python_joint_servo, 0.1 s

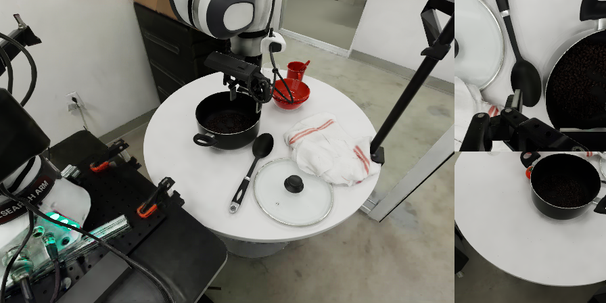R joints -6 26 -6 -127 3 151 -12, 525 -114 216, -1 0 -100, 3 100 0, 89. Camera 63 -427 652, 49 42 -76, 62 -79 -4
arm.servo_j([-0.103, 0.453, -0.108, -2.221, 0.053, 2.627, -0.215])
arm.gripper.move(0.089)

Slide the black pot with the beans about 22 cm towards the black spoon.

arm.servo_j([-0.104, 0.457, -0.107, -2.213, 0.054, 2.628, -0.216])
